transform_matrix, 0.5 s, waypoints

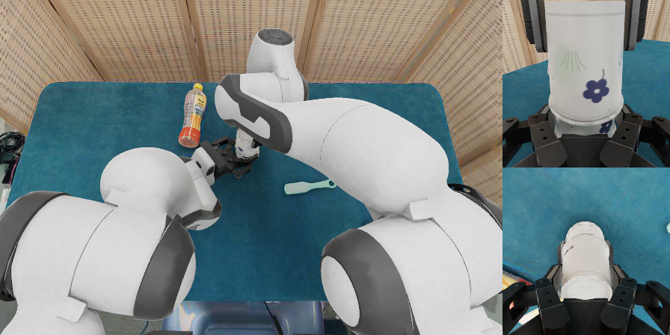R 622 -7 122, -15 17 -97, -77 -64 1, 59. L 621 -5 40, 60 -74 -29, -78 -63 0, 65. Camera 220 -22 889, 37 0 -93, 2 -100 0
right matrix: 0.619 -0.770 -0.154 0.622 -0.752 -0.638 0.167 -0.007 -0.227 0.012 -0.974 0.122; gripper: 0.059
left matrix: 0.186 -0.775 0.603 0.621 -0.223 -0.631 -0.743 -0.005 0.957 0.004 -0.290 0.040; gripper: 0.065

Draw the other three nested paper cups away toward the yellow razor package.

right matrix: 0.618 -0.770 -0.158 0.622 -0.752 -0.638 0.166 -0.007 -0.229 0.016 -0.973 0.122; gripper: 0.058
left matrix: 0.183 -0.772 0.608 0.622 -0.228 -0.635 -0.738 -0.005 0.956 -0.004 -0.293 0.028
